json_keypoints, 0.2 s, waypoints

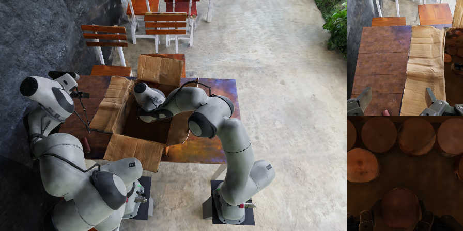R 500 218 34, 14 -3 -99, -15 -99 1, 61. L 379 526 389, 49 -1 -87, -2 -100 0, 87. Camera -188 20 1242, 49 2 -87, 5 -100 0
{"right": {"points": [483.4, 222.2, 152.3, 505.9, 258.3, 33.1, 493.8, 178.4, 34.0]}, "left": {"points": [319.8, 527.2, 493.6, 377.8, 472.4, 389.3, 380.2, 579.1, 389.2]}}

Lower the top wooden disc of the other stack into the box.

{"right": {"points": [489.1, 225.7, 144.9, 510.0, 252.8, 26.0, 500.4, 193.6, 26.0]}, "left": {"points": [320.3, 527.1, 494.4, 378.5, 472.5, 389.8, 380.5, 580.1, 390.2]}}
